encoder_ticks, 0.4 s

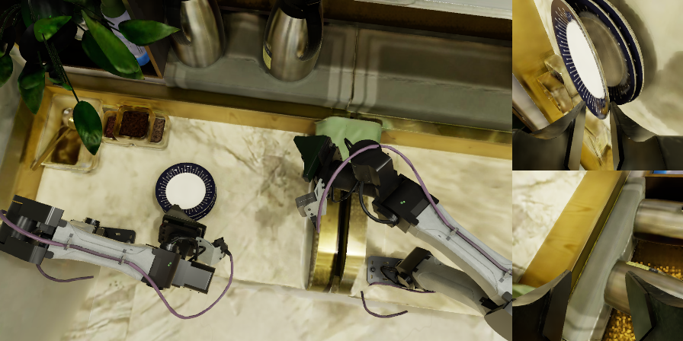R joints 49 67 50 -13 -21 -92, 227 -93 225, 25 85 -46, 30 38 87, 58. L joints -101 89 50 -55 -46 -3, 81 187 78, 72 -9 -69, -68 14 -72, 25. Camera -42 -21 1087, 24 3 -97, 11 -99 0
2608,2806,2621,1895,1805,1007,58,896,3066,2613,1425,1524,2016,25

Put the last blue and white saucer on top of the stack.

2654,2929,2677,1951,1765,940,58,953,3044,2596,1495,1664,2100,30
